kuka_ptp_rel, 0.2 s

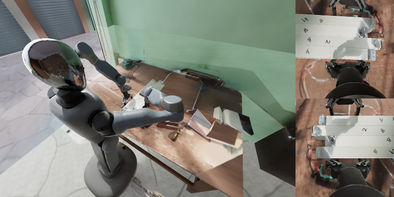R joints -140 -42 89 103 43 -38 -43, 428 -153 15, 1 20 -98, 100 -2 0, 103. L joints 120 73 -63 -103 -85 26 21, 419 49 12, 0 -19 -98, -100 -3 0, 103. Camera -119 -527 874, 59 37 -72, 53 -85 0

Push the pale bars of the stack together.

R: PTP_REL {A1 2.50, A2 -2.00, A3 -3.35, A4 -0.10, A5 3.98, A6 0.62, A7 2.88}
L: PTP_REL {A1 -0.78, A2 0.57, A3 1.78, A4 0.55, A5 0.12, A6 -1.89, A7 1.11}
